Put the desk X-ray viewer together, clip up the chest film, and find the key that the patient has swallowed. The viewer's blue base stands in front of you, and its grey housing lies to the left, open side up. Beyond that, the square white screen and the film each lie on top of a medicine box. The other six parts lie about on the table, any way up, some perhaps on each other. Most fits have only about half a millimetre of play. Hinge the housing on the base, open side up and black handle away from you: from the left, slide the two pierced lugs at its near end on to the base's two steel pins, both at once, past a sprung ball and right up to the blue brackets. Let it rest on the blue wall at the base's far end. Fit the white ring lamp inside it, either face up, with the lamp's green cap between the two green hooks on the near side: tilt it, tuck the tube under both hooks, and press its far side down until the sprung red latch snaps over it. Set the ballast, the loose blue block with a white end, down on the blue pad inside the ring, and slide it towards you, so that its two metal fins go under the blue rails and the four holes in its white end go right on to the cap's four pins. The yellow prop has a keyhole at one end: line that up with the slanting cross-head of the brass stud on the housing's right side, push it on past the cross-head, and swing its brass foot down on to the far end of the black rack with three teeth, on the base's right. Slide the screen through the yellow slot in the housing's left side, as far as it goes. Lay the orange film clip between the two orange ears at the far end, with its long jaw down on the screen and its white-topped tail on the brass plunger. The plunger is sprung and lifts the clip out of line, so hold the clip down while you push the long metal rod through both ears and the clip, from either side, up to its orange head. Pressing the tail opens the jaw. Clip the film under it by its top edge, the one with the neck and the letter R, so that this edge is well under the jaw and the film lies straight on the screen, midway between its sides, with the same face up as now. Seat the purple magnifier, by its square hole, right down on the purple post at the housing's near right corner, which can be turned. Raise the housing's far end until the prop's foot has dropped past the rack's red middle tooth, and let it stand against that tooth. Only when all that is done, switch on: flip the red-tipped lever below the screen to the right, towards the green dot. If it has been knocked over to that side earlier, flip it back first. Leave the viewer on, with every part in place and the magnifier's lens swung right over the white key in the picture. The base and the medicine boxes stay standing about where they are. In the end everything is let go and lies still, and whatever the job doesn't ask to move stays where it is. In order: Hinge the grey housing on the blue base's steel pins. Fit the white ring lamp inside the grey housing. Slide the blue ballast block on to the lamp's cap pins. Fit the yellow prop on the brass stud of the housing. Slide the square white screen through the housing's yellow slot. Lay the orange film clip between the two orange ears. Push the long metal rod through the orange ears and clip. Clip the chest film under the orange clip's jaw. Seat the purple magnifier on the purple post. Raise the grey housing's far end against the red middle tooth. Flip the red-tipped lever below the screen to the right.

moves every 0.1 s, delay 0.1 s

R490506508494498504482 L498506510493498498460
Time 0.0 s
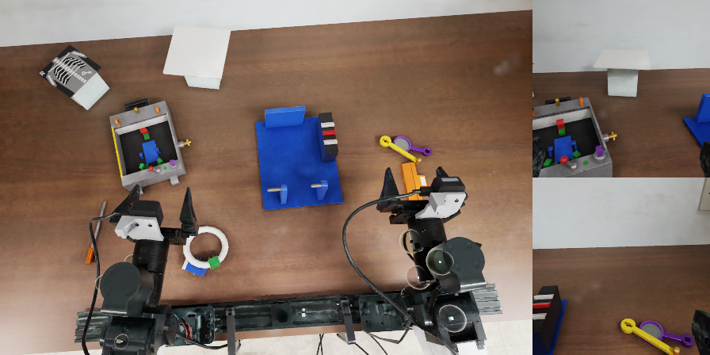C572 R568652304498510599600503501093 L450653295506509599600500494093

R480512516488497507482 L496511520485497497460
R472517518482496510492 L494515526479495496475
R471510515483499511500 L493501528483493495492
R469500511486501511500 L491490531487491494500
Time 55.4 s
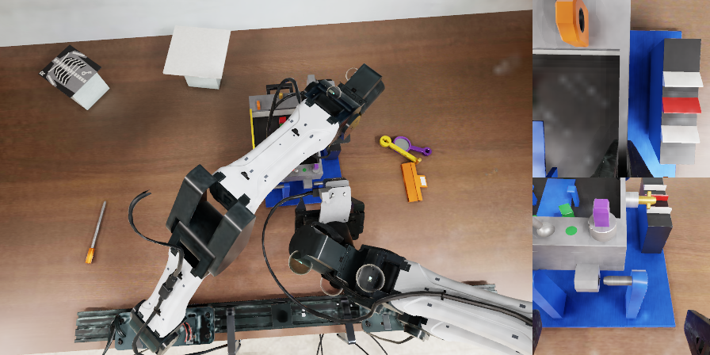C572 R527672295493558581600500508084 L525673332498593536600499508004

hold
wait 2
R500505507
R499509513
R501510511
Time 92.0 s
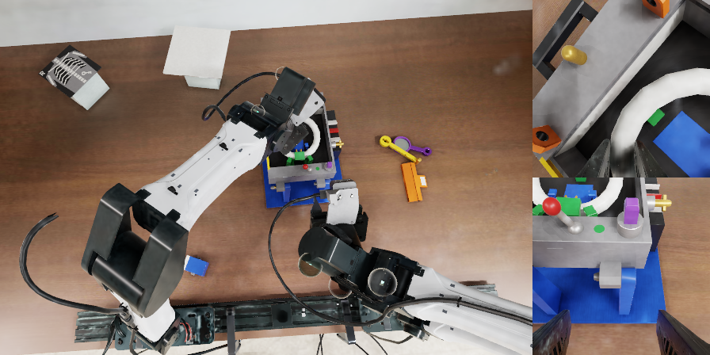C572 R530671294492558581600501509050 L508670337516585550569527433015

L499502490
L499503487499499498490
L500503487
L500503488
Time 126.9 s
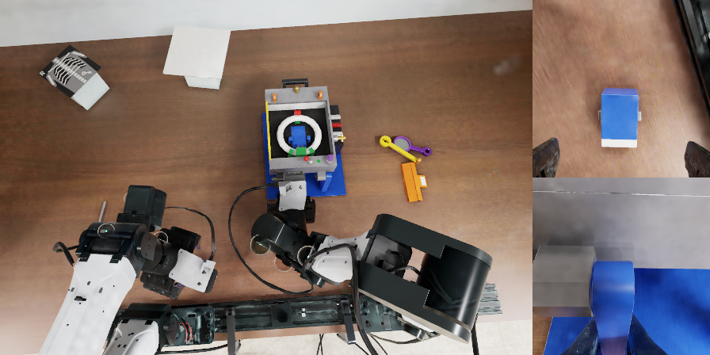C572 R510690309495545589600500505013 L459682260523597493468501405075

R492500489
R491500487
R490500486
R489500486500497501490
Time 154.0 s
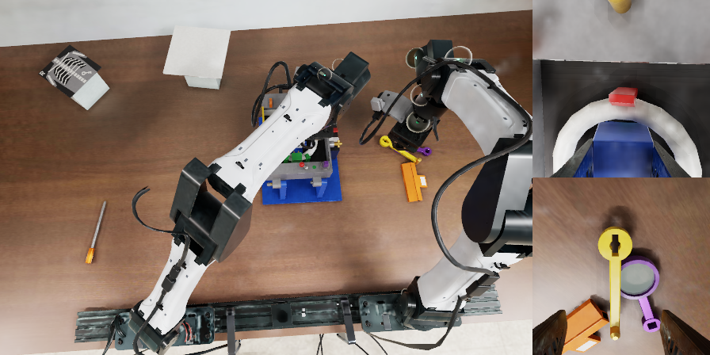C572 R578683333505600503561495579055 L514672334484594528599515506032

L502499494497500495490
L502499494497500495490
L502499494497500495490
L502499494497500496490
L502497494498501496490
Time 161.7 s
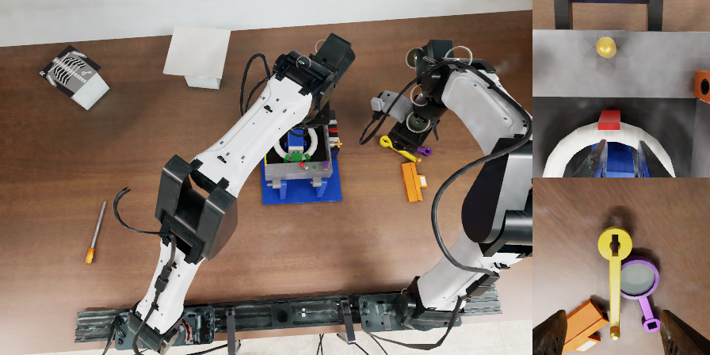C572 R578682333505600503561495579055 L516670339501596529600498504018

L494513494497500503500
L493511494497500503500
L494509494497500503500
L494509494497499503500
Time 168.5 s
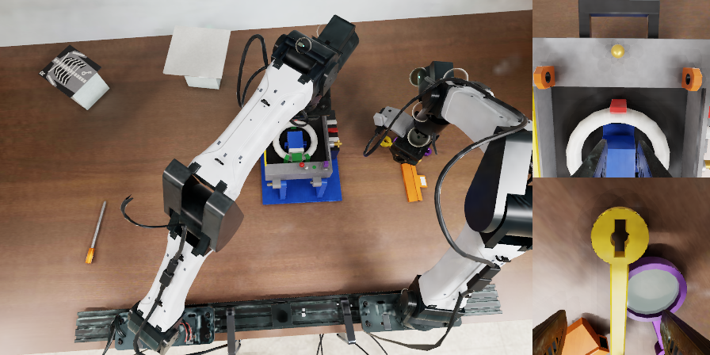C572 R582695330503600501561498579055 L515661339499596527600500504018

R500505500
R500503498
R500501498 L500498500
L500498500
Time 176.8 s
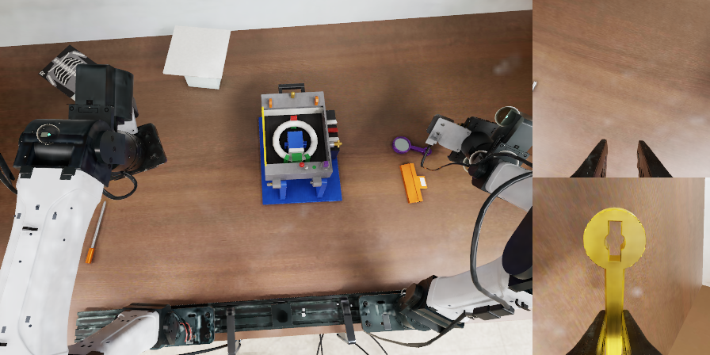C572 R612684341513565575526425561009 L442644307489593534594500533018

R512502507512492496492 L468504482497500499500
R507505503507493498492 L480504487497502499500
R503506503505493499492 L481504488497502499500
R503504504507493498492 L480505488497502498500
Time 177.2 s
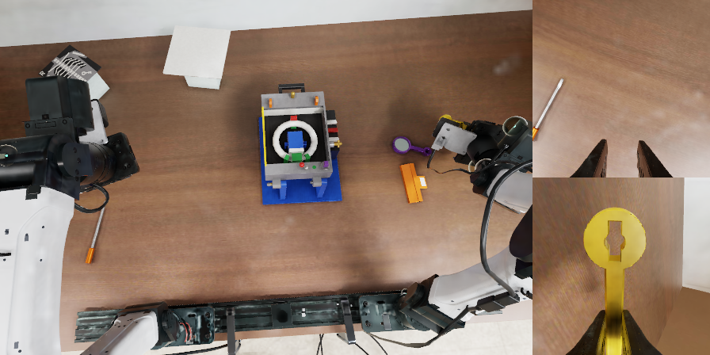C572 R617684343512556582520418554009 L432642302486593534593501537018

R506503505507494498492 L477504486497501498500
R504506502505495499492 L481504488497502498500
R501504502504496499492 L490506493497504498500
R501508502503496499492 L498507498497505497500
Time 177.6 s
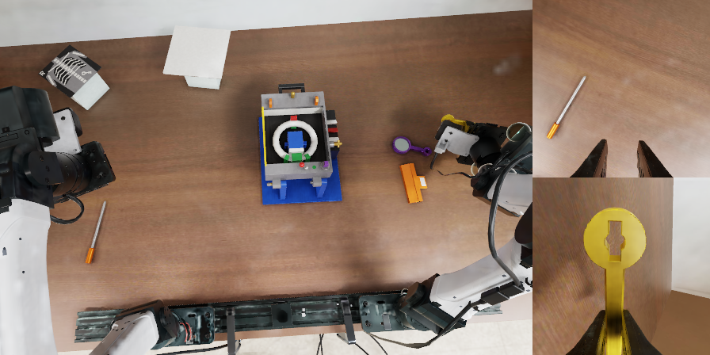C572 R619685344510550586516414549009 L423641297483593533592502540018

R501512502503497499492 L503508500497504497500
R501514501502497499492 L504508501498503497500
R500513500 L504508501498503497500
R500510500 L504508501498503497500
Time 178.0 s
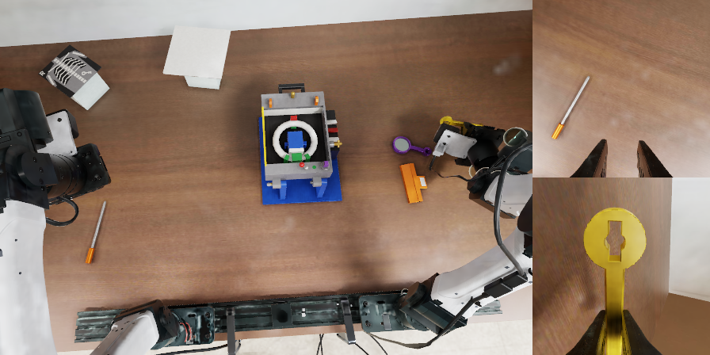C572 R619688345508548587514413546009 L422641297484593533592502539018

R500509500 L504508502498502497500
R500510500 L503507502498502497500
R500510500 L502506502
R501508500 L501505501
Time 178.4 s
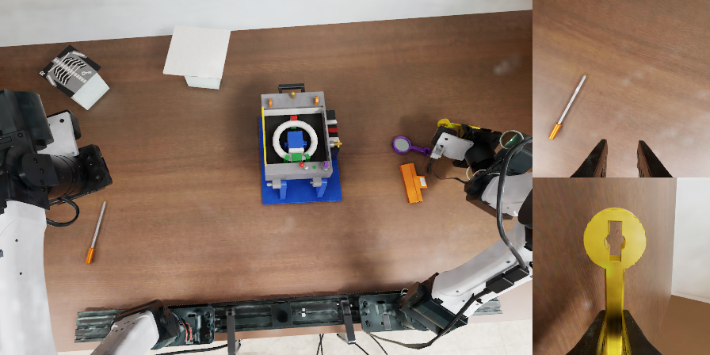C572 R619691345508548588514412546009 L423641297486593533593501537018

R501504500 L500505501
L500503501
hold
hold
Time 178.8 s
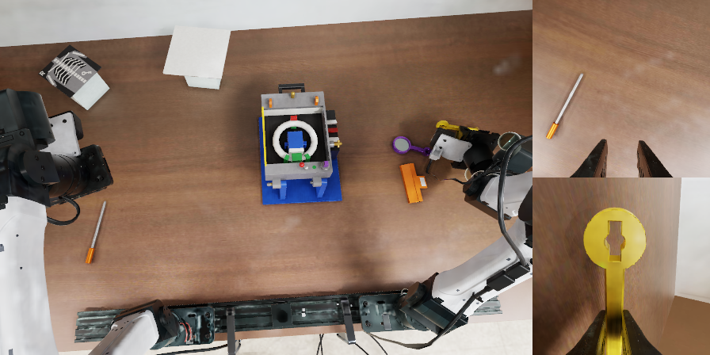C572 R619692344507548587514413547009 L423643297487594532593500536018

hold
hold
hold
hold
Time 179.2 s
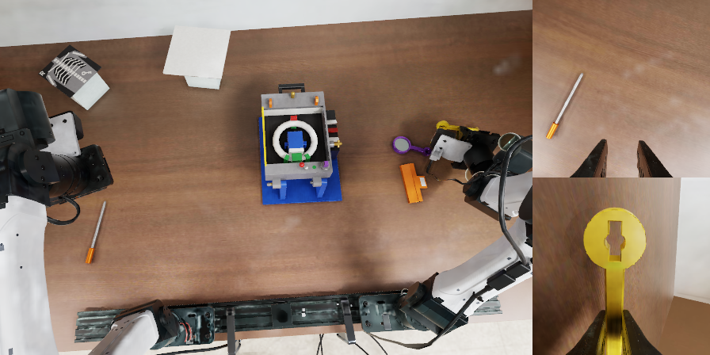C572 R619693344507548588513412546009 L423643297487594532593500536018

hold
hold
R500500500500500500514
R500501500500500500509
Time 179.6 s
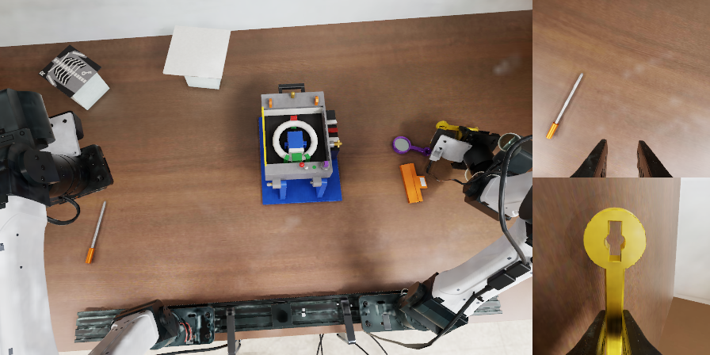C572 R619693344507547588513412546010 L423643297487594532593500536018

R500501500500500500506
hold
R500488486501500499500
R499475473502500498500
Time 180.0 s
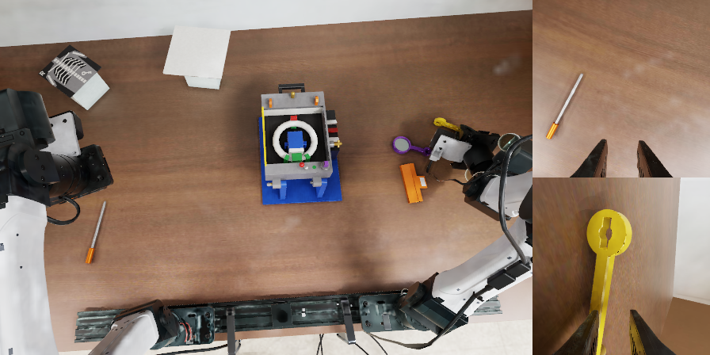C572 R619693344507547588513412546018 L423643297487594532593500536018

R500473469502504501500
R501470477503507502500
R499483488502512507500
R497493493501516512500
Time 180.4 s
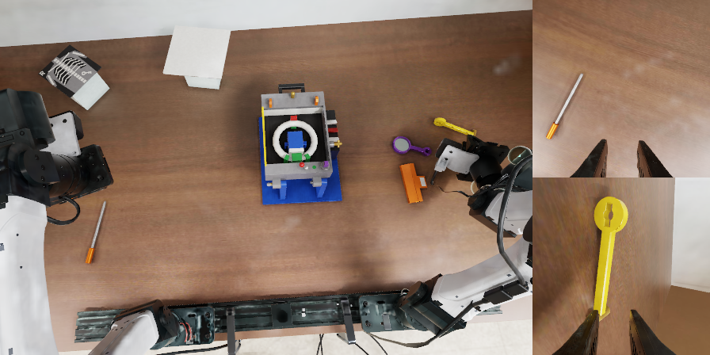C572 R619688335509547588516413546018 L423643297487594532593500536018

R502494498502521513535
R502489502503524513535
R504486503504526514516
R507485502505528514500
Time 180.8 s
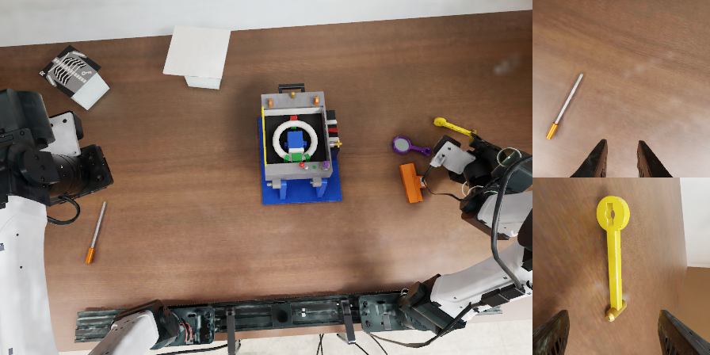C572 R618689334518550585534416542052 L423643297487594532593500536018

R507486500504529514500
R507487499504529514500
R507486500505530514500
R508484501506530514500
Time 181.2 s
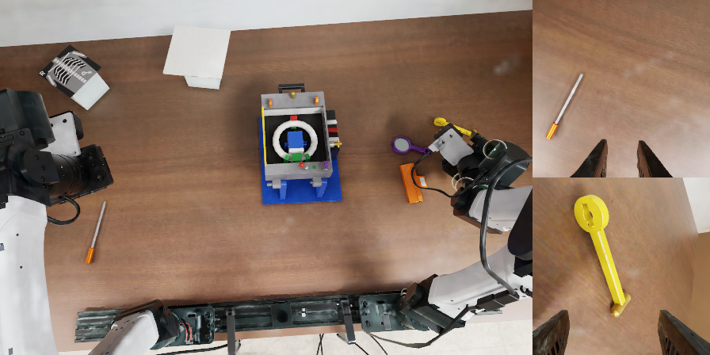C572 R617689334529553579554422532052 L423643297487594532593500536018

R509482503506530513500
R511476506508530512500
R512472509510530510500
R511472509510530510500
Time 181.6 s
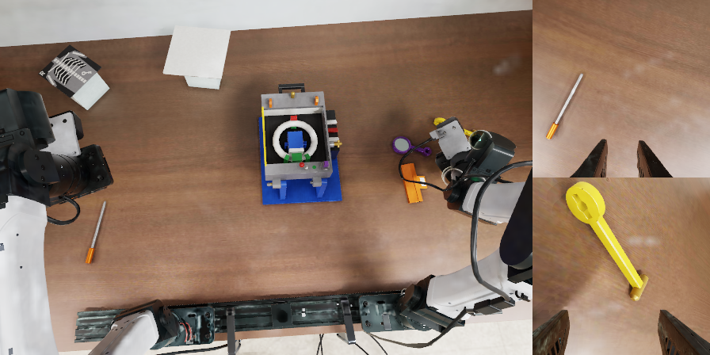C572 R616691333538560570570432521052 L423643297487594532593500536018

R509473508510530510500
R509472509511530510500
R509470510512531510500
R508470510512531510500
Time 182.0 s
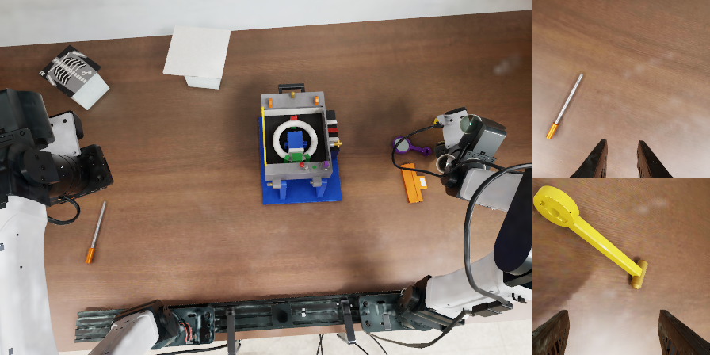C572 R617690333547567557582442500052 L423643297487594532593500536018

R507469510513530509500
R507470511513530509500
R506471511512530509500
R505472511512530509500
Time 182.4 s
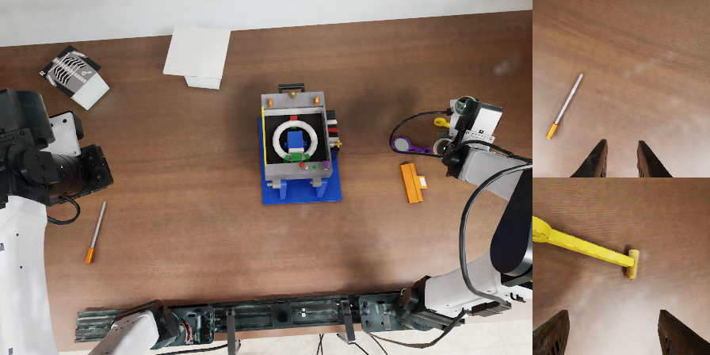C572 R617688334552573545585453477052 L423643297487594532593500536018

R504476511512529509500
R504481510511529509500
R503485510510529509500
R502485510509529509500
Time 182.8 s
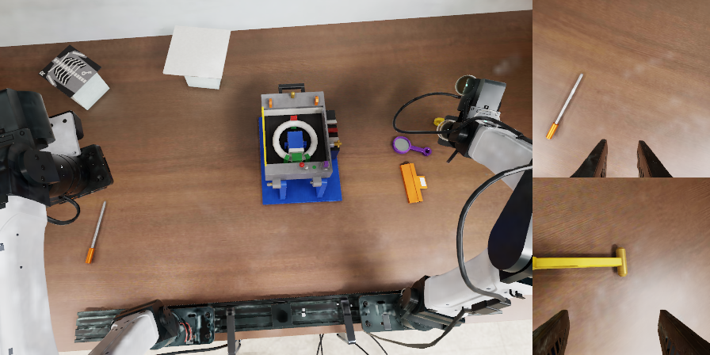C572 R617684335553578533581464454052 L423643297487594532593500536018

R502484511509528509500
R502484512510528508500
R502485512510528508500
R501486511509528509500
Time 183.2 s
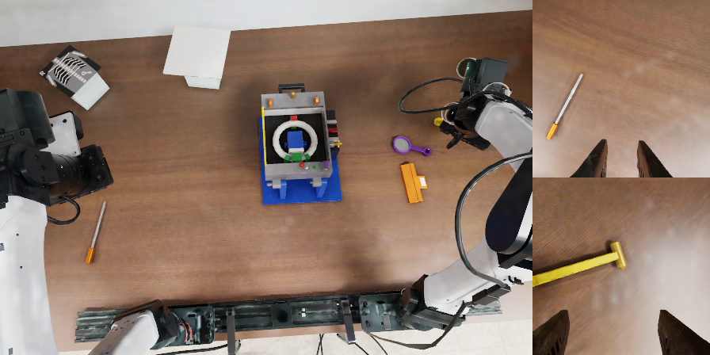C572 R617682336551584521570475433052 L423643297487594532593500536018

R500487512509527510500
R500487512509527510500
R500488512509527510500
R501489511509527510500
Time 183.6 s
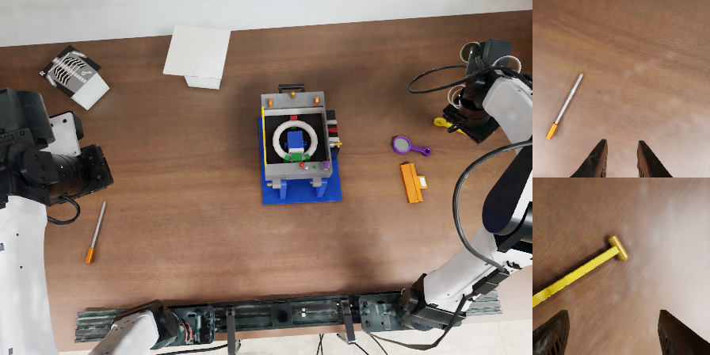C572 R616680338545588512556482419052 L423643297487594532593500536018

R503489510508528510500
R503490509508528511500
R503490511508528510500
R501491510507527511500
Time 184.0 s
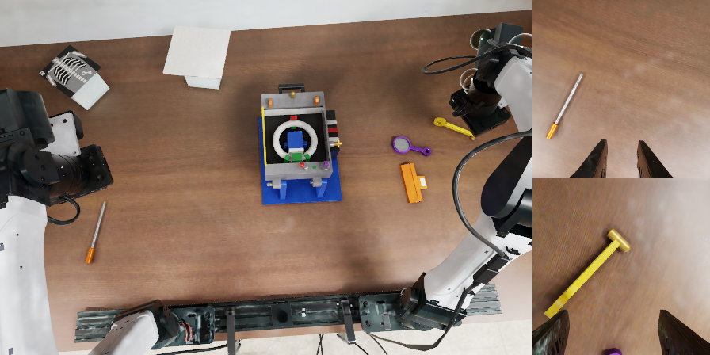C572 R616678339536593505536491407052 L423643297487594532593500536018

R501491510507527511500
R501491509506527511500
R502496508506524509500
R503502508505522508500
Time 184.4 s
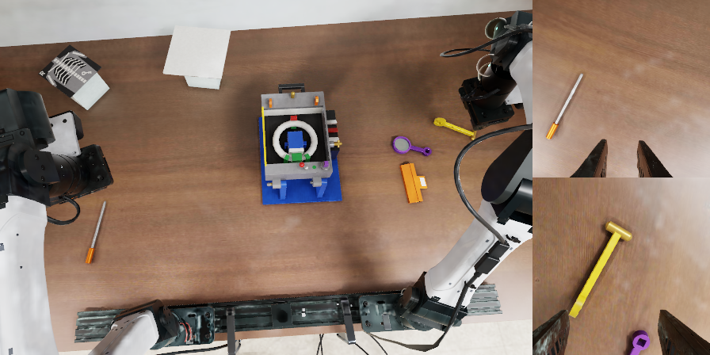C572 R616676342523597500509498400052 L423643297487594532593500536018

R503508505503515505500
R503509503502510502500
R503508501501506500500
R503507500500504499500
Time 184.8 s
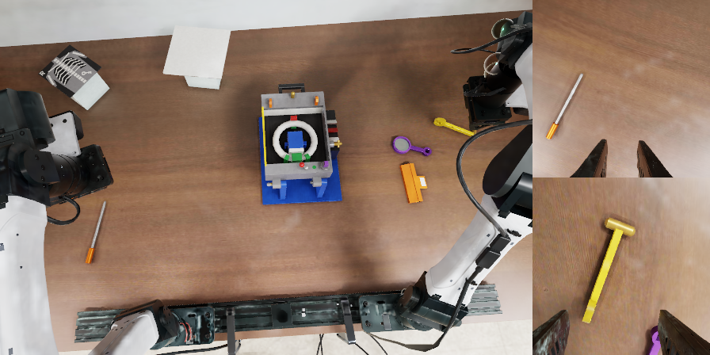C572 R617679343516599501495502400052 L423643297487594532593500536018

R503510497498503499500
R503513496498503499500
R503514495498503499500
R502511494497503499500
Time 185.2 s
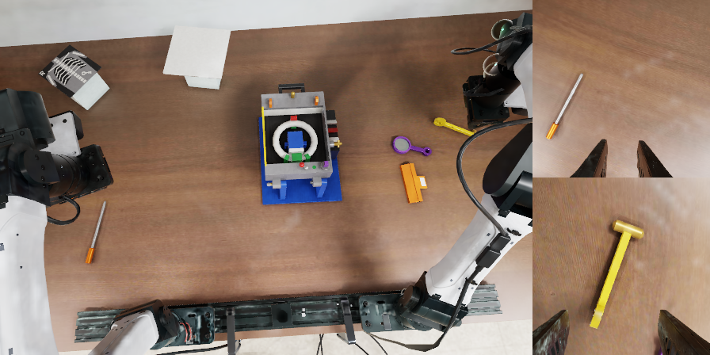C572 R617681344516599502494503400052 L423643297487594532593500536018

R502507495497503499500
R502505496498502499500
R502503496498502499500
R502502496
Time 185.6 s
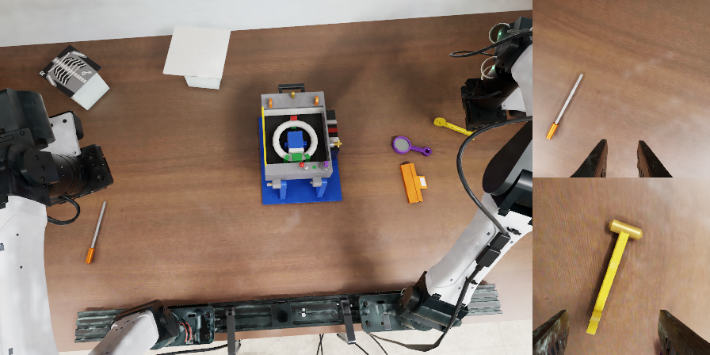C572 R617683344516599501494503400052 L423643297487594532593500536018

R502502496498502499500
R502502496
R502502496
R502501497
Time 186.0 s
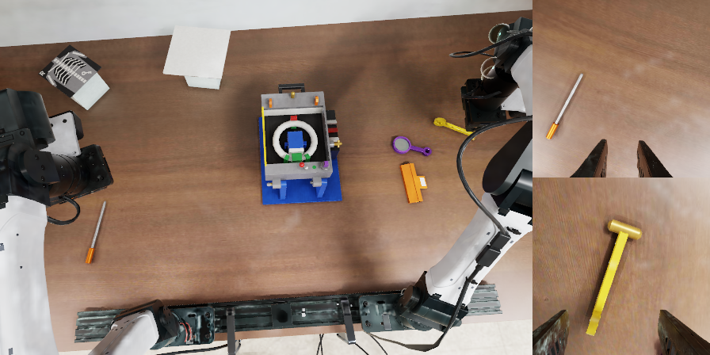C572 R617683344516599501492502400052 L423643297487594532593500536018

R502500498
R502500498
R502500499
hold
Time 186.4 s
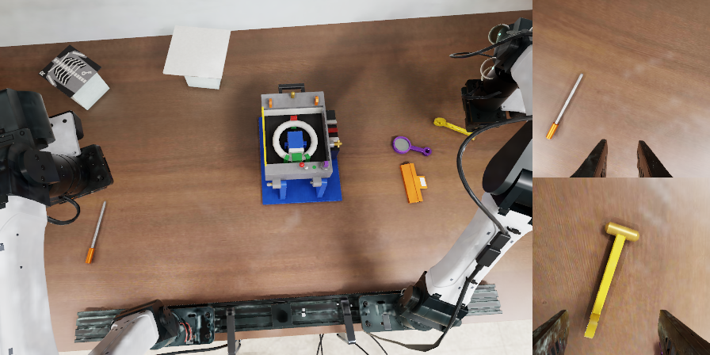C572 R618683343516599500492502400052 L423643297487594532593500536018

hold
hold
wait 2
R502508503501508500500
R504517505501516500500
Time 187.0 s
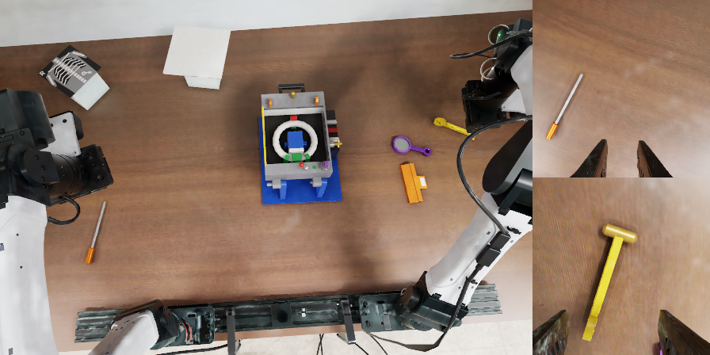C572 R618684343517599499491501400052 L423643297487594532593500536018

R506522506500521500500
R507520508501520499500
R507512509503518498500
R505503508504512498500
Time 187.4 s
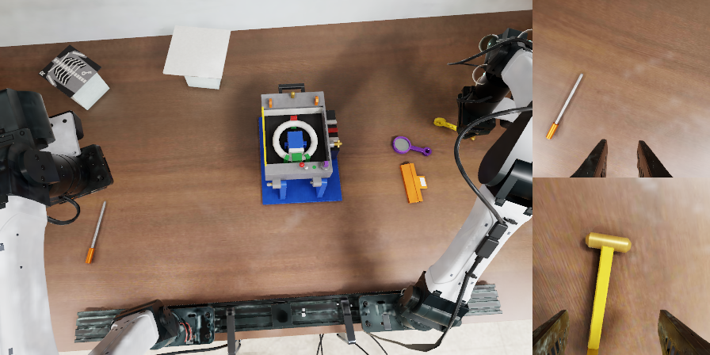C572 R619692343515599493474497403052 L423643297487594532593500536018

R505501508504508498500
R505502508504506499500
R505504507503504499500
R504506507502504499500
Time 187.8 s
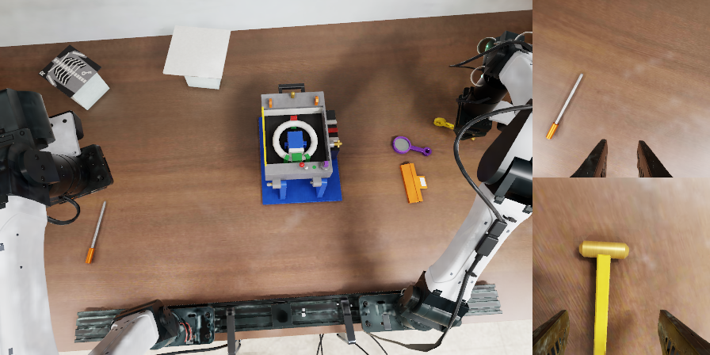C572 R619694343515599493466498406052 L423643297487594532593500536018

R504506507503503499500
R504505508503503499500
R503502506503502499500
R502501505
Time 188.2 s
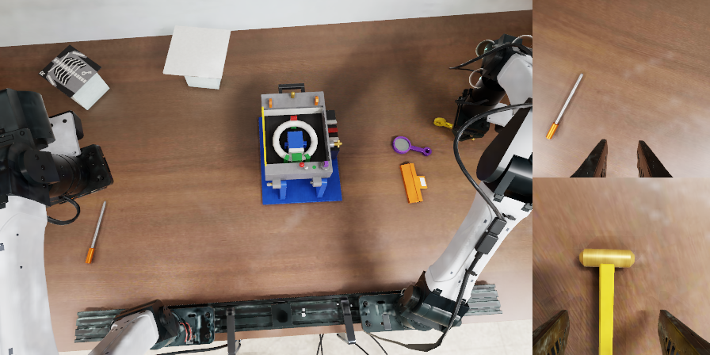C572 R620697344515599493464499407052 L423643297487594532593500536018

R502500505
R501500503
R501500504
R501500503
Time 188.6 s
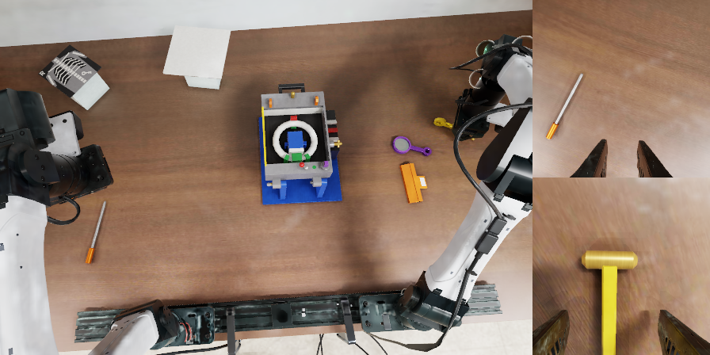C572 R620697344516599494463500407052 L423643297487594532593500536018

R500500502
hold
hold
hold
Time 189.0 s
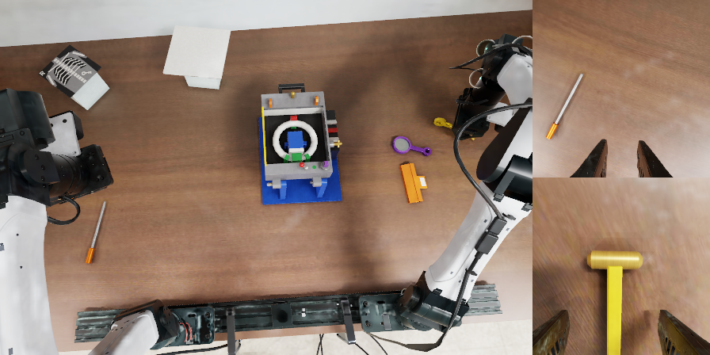C572 R621697345516599494463501407052 L423643297487594532593500536018

R500500500500500500460
R500500500500500500460
R500500500500500500470
R500500500500500500488
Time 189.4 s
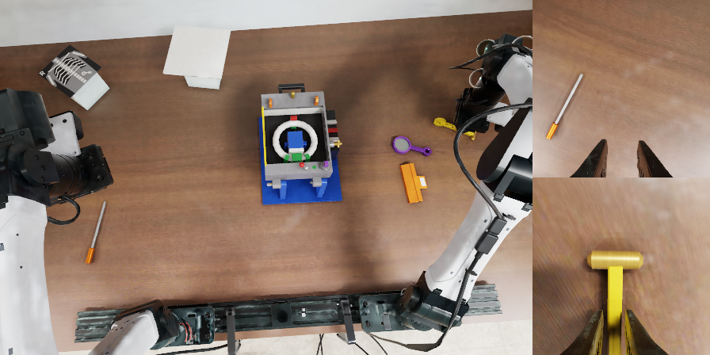C572 R621697345516599494463501407013 L423643297487594532593500536018

R500500500500500500494
R500500500500500500494
R500500500500500500494
R501486502501500500494
R502473504503500499494
R504460509505500498494
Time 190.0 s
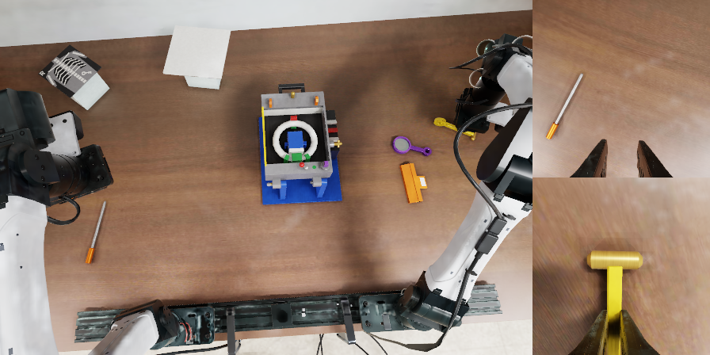C572 R621697345516599494463501407007 L423643297487594532593500536018

R506450512508500497494
R498453508506496498494
R490459500504492499494
R484465500505487498494
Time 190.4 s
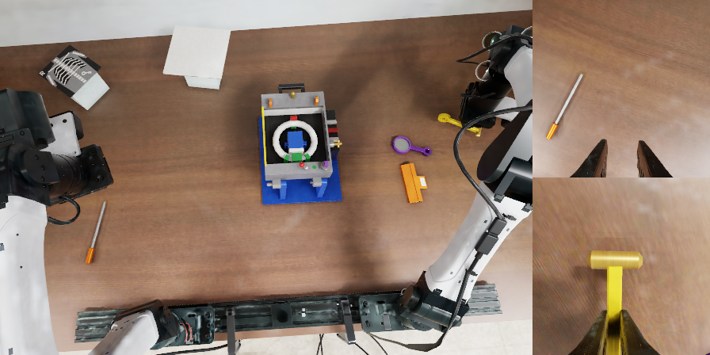C572 R621691344515599493463499407007 L423643297487594532593500536018

R479470500507482497494
R472474500508476496494
R468475499508473496494
R467474498507471496494
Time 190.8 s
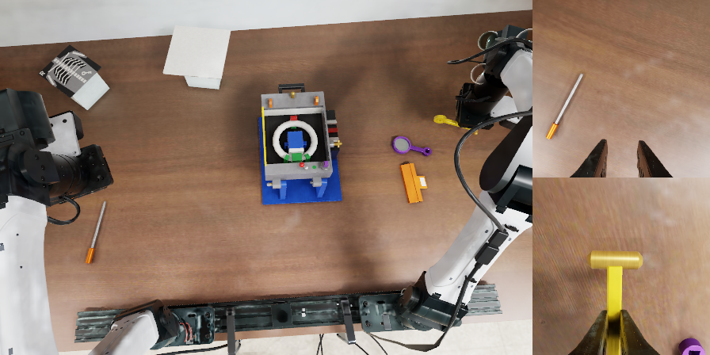C572 R615688343518598500476504403007 L423643297487594532593500536018

R468473499508471495494
R468474500508471495494
R467476499507471494494
R467477499507470494494
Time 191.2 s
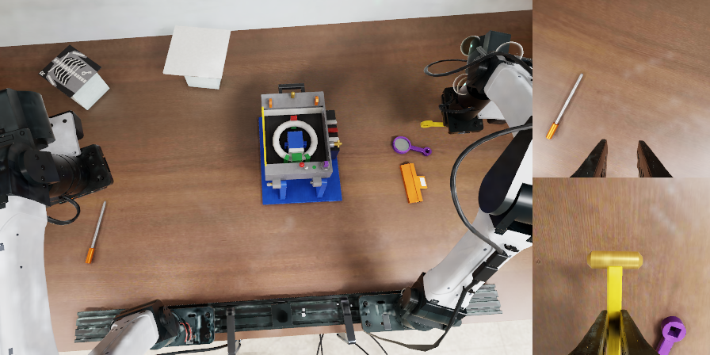C572 R606685342521597512502512401007 L423643297487594532593500536018

R467477498508470494494
R467477498508471493494
R467477498508471493494
R466478498508471493494
